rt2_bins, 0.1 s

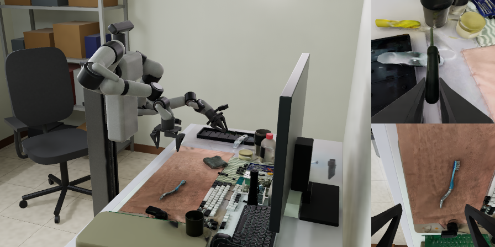R 301 -184 173, -1 -2 -100, 100 1 -1, 89. L 409 344 80, 75 -17 -63, -23 -97 -1, 19. Camera 936 -1643 863, -33 88 -34, 93 35 0

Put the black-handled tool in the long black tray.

0 128 128 128 128 128 128 2 122 139 128 128 128 134 255
